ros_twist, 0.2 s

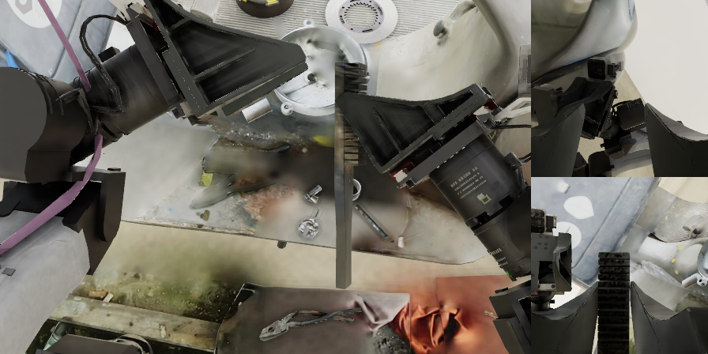R 272 7 250, 71 68 18, 51 -32 -80, 28. L 252 69 332, 50 -82 26, -50 -3 87, 57. Camera -11 20 685, 41 12 -90, 16 -99 -6

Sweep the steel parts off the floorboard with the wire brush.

right_twist: {linear: {x: 0.010, y: -0.031, z: 0.070}, angular: {x: 0.37, y: 0.15, z: -0.16}}
right_gripper: {position: 0.000}
left_twist: {linear: {x: 0.002, y: 0.000, z: -0.033}, angular: {x: -0.14, y: 0.08, z: -0.07}}
left_gripper: {position: 0.056}
